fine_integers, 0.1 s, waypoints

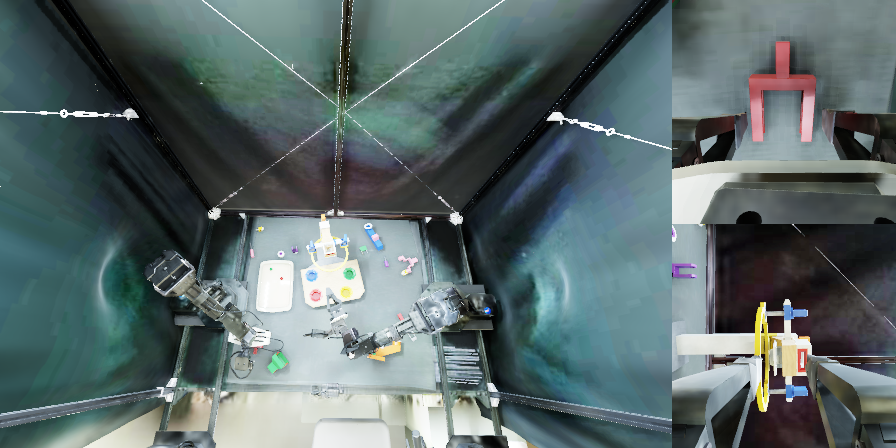R 14 26 209, 90 44 2, -2 -1 100, 30. L -134 308 17, -5 1 -100, 5 100 1, 61. Camera -218 19 1240, 44 -2 -90, 1 -100 2
1408,2604,20931,9444,15162,15518,2973,-13351,30787,1693,-831,-30883,-162,6066

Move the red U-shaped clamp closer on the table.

1442,2593,20860,9460,15057,15530,2916,-13340,30777,1602,-819,-30855,-125,6164
